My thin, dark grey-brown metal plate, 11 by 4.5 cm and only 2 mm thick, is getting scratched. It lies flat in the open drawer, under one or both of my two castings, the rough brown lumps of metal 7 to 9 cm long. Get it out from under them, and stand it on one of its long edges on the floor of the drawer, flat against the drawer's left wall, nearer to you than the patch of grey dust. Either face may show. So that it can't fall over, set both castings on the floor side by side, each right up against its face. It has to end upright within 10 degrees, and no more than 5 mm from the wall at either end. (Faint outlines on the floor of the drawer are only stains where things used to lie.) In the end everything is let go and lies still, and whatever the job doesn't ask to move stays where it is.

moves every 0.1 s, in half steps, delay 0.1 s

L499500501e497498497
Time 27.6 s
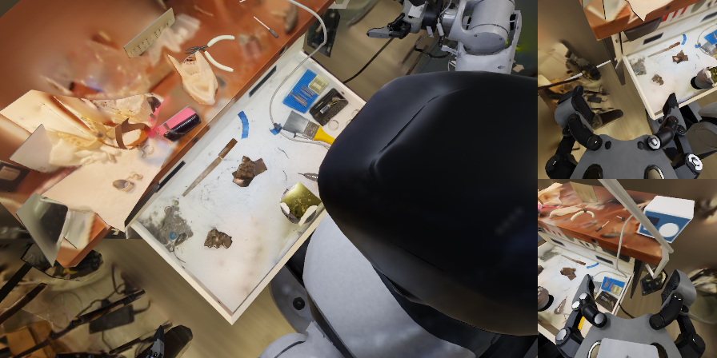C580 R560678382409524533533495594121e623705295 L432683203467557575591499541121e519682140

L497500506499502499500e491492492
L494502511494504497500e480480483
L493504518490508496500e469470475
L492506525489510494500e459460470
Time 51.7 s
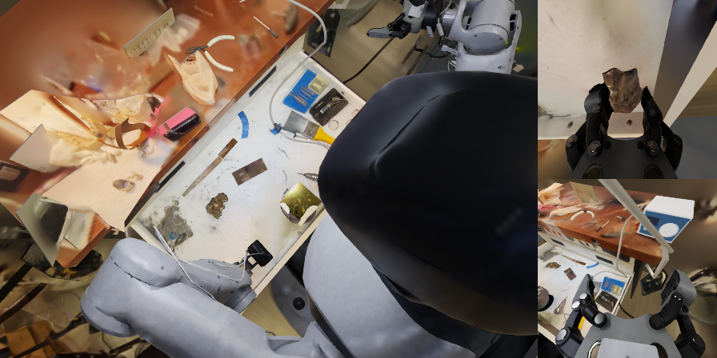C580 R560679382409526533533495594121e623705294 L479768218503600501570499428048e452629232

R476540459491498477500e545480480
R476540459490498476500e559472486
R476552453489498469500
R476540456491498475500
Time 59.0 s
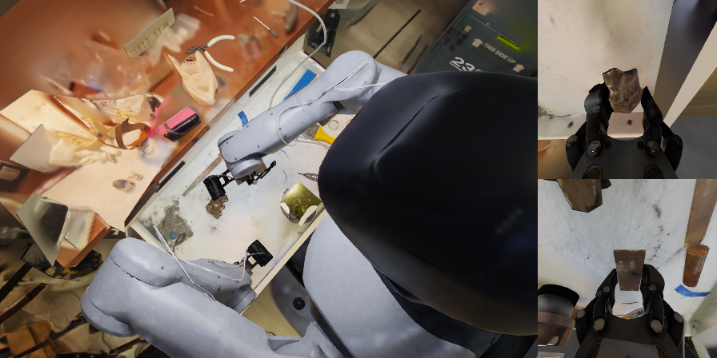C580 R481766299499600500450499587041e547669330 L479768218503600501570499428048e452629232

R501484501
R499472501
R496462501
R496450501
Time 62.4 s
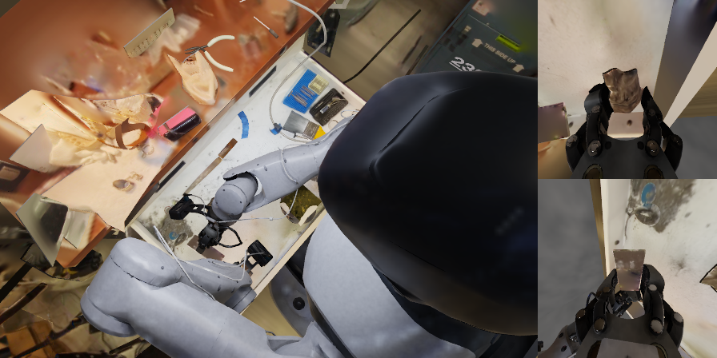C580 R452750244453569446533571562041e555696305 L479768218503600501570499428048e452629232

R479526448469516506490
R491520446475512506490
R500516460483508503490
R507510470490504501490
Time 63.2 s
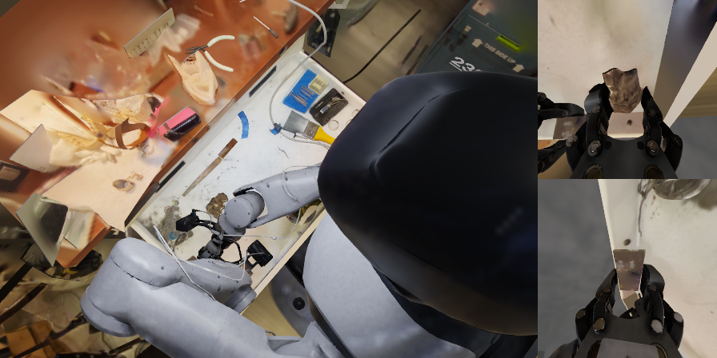C580 R450756230443553437535585539041e558701292 L479768218503600501570499428048e452629232

R508504489499500501490
R507504487
R508504489499500501490
R508504489
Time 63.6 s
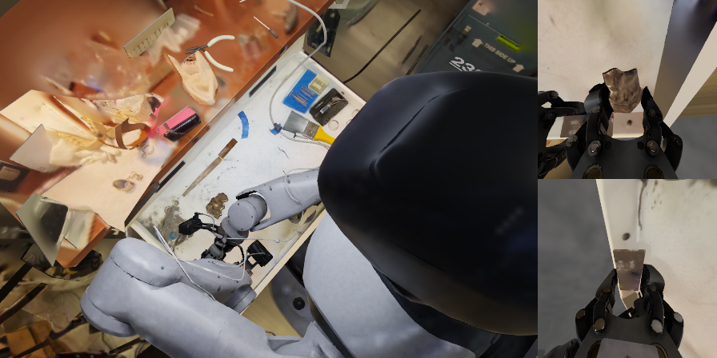C580 R451757228443552437534586539041e560702292 L479768218503600501570499428048e452629232

R506502492
R501500496
hold
hold
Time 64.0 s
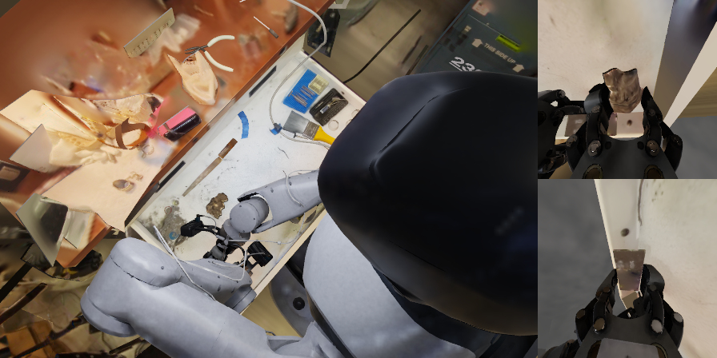C580 R452757227443551436534586538041e560702291 L479768218503600501570499428048e452629232

hold
R497504494500500503490
R494510492
R496514487
R493514487499500501490
R493508490
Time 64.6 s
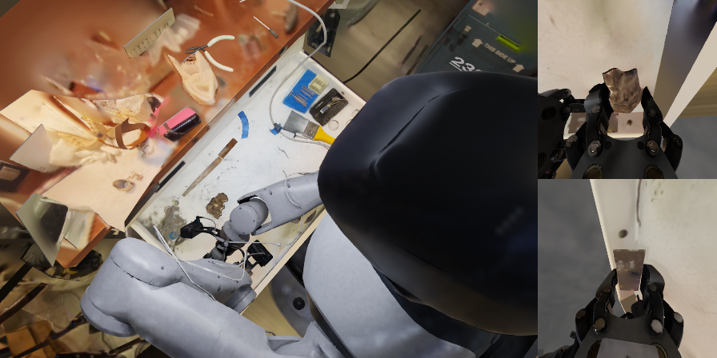C580 R451759225442550436533587538041e559702289 L479768218503600501570499428048e452629232

R497506494
R496502496
R496502496
R496500499501500501514
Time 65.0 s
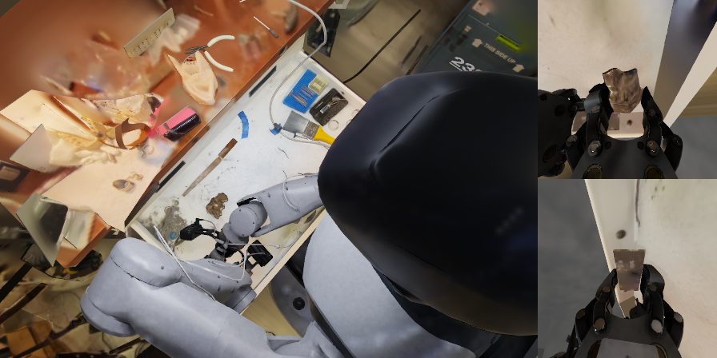C580 R451761224442550436533587538041e558701288 L479768218503600501570499428048e452629232

hold
R499498501500500500496
R500500500500500500493
R500500500500500500495
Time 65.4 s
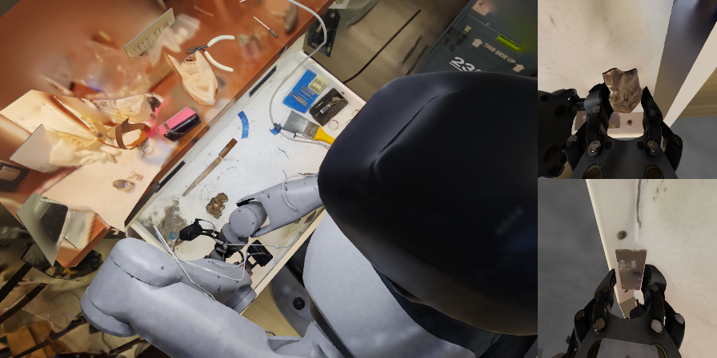C580 R451760224441550436532587538044e558701288 L479768218503600501570499428048e452629232

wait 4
R500498500
R501496501500500500508
R501494501500500500508
R503498503500500500509
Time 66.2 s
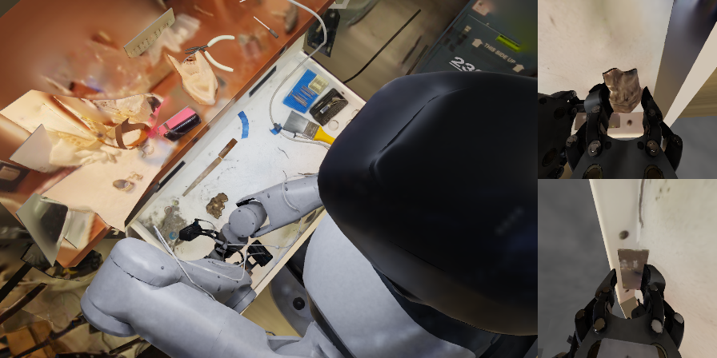C580 R450760224441550436532587538046e558701288 L479768218503600501570499428048e452629232

R501498501500500500505e497498511
R501498501500500500507e496498513
R501496501503498500505
R500494500500500500507
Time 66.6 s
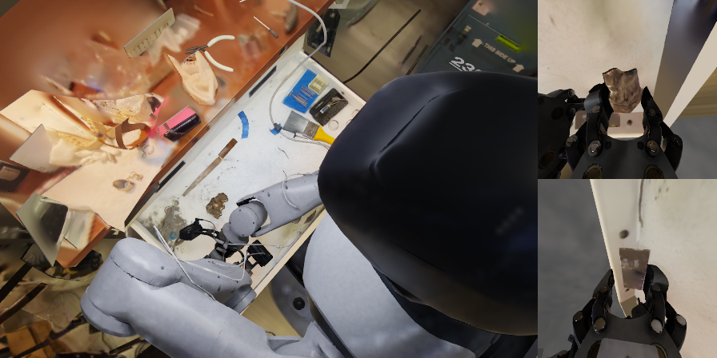C580 R451759224441550436532587538054e558701289 L479768218503600501570499428048e452629232

R497496500500500500505
R497498500500500500507
R496496499500500500505
R496496496500500500506
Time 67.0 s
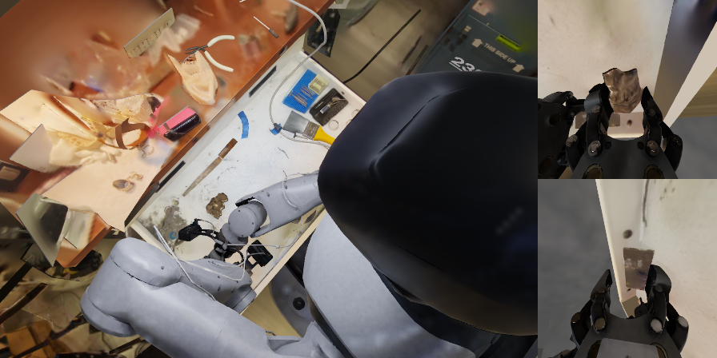C580 R450758224442550436532587538062e557701290 L479768218503600501570499428048e452629232

R494498494
R491498492
R490500490
R489500489
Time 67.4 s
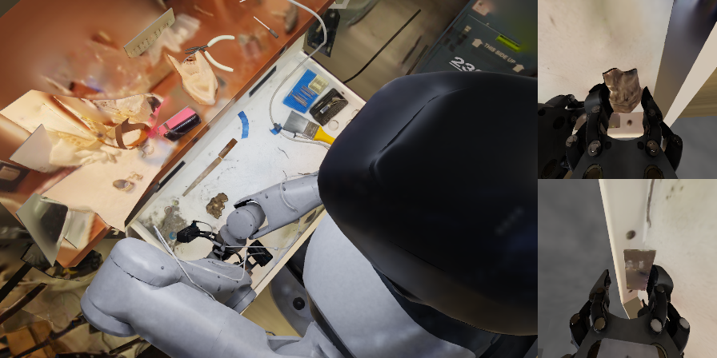C580 R449758222442550436532587538066e556700288 L479768218503600501570499428048e452629232

R487500487
R487498487
R487498487
R507484510
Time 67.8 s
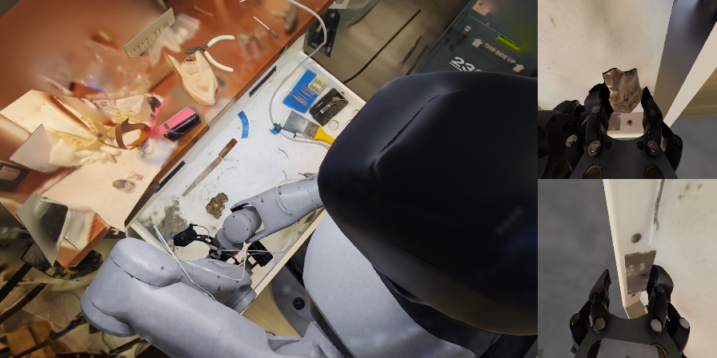C580 R447758220442550436532587538066e554699287 L479768218503600501570499428048e452629232

R527470532
R526482531
R513500516
hold
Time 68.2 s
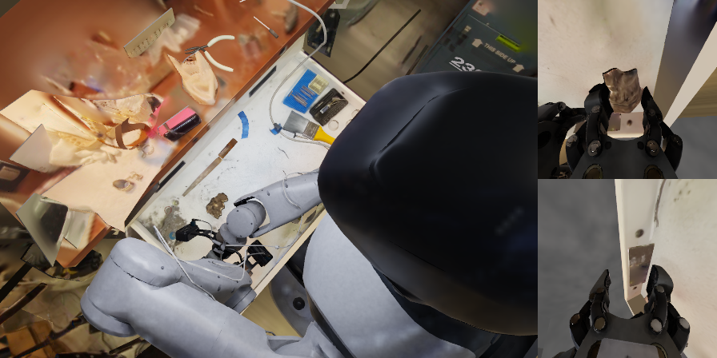C580 R450754224441550436532587539066e558701291 L479768218503600501570499428048e452629232

hold
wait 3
R518472532506500494500
R537444562510500490500
R543426582510500493500
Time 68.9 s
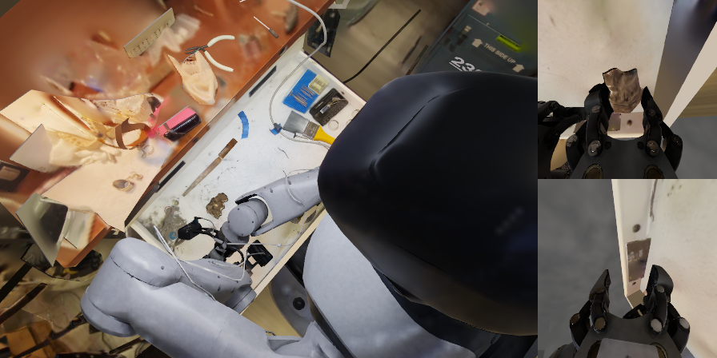C580 R453751227444554437535584540066e561702295 L479768218503600501570499428048e452629232

R544430583510502493500
R540444573511502494500
R534454565510500496500
R534460559508500494500
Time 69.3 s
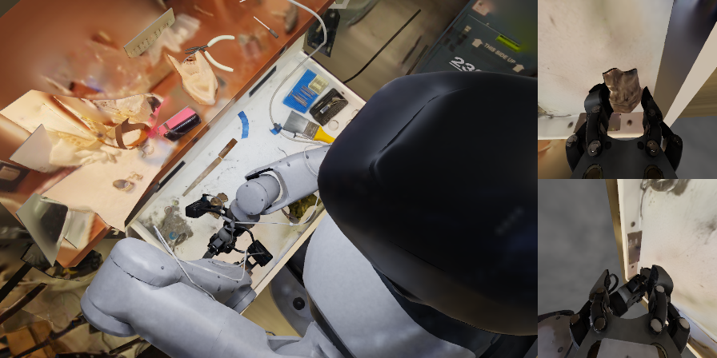C580 R462739241447561442541579546066e568702308 L479768218503600501570499428048e452629232

R517474540e516496524
R518480538
R531480548501500499500
R538478564504500496500
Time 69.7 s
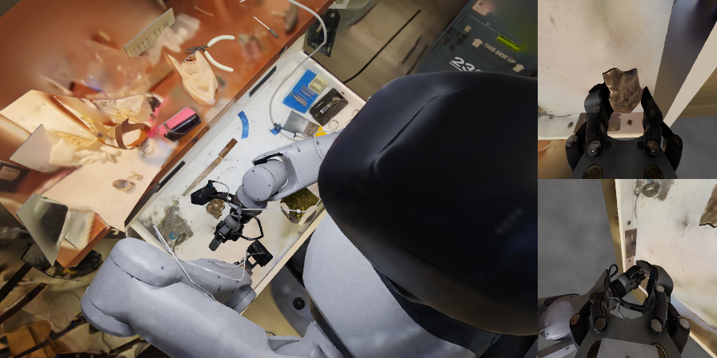C580 R467733250449564443542577548066e573701315 L479768218503600501570499428048e452629232

R521486544
R520488542
R534488551
R538488566504502499500
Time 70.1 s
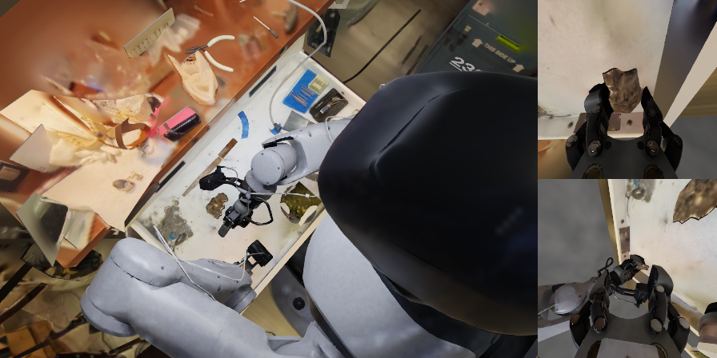C580 R474730259450566444544575549066e578699321 L479768218503600501570499428048e452629232

R524494544
R523492542
R534490551
R540490568504500499500
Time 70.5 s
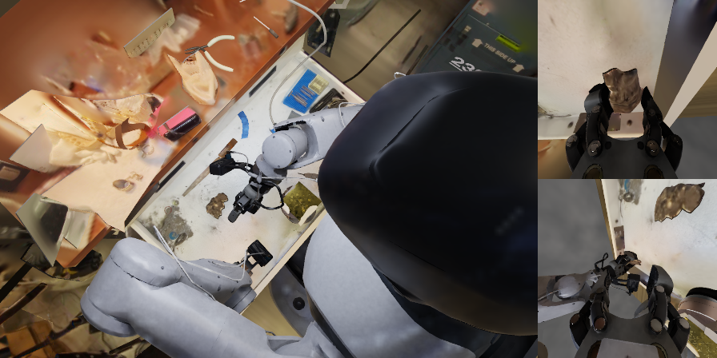C580 R480728268450567445544574550066e585697327 L479768218503600501570499428048e452629232

R524496544
R523492545
R533488552
R540490568504502499500
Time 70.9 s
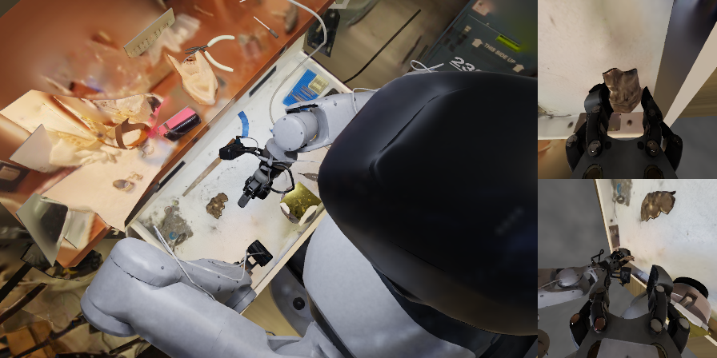C580 R486726278451568445545574551066e593693333 L479768218503600501570499428048e452629232

R526496542
R524494541
R534490551501500499500
R538492564
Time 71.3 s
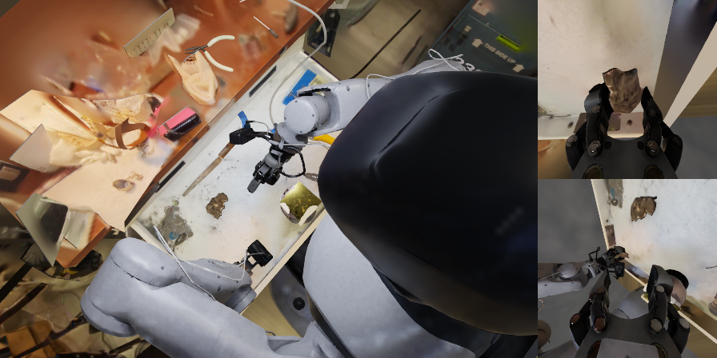C580 R492725287452569446545572552066e600689337 L479768218503600501570499428048e452629232

R526496542
R520496534
R521494530503500500500
R520496534
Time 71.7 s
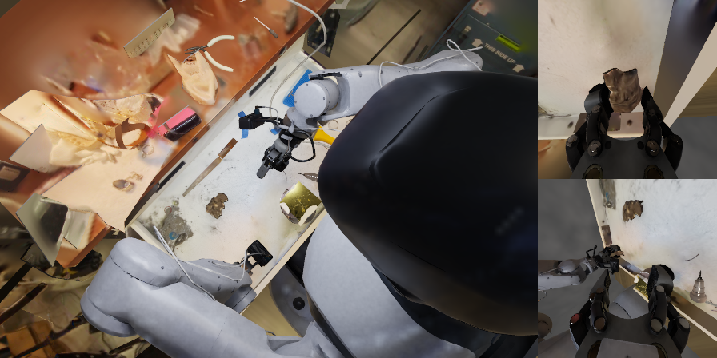C580 R498723295452570447546572552066e607684340 L479768218503600501570499428048e452629232

R517496525
R513498521
R510498516
R507498513
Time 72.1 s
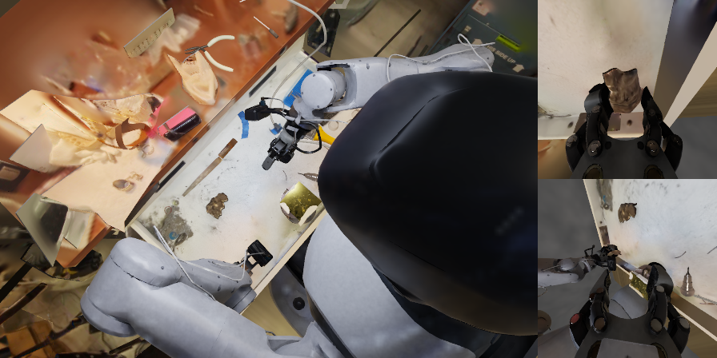C580 R501723300452570448546571553066e610681341 L479768218503600501570499428048e452629232

R507498513
R507498513501500499500
R507500513
R504498510
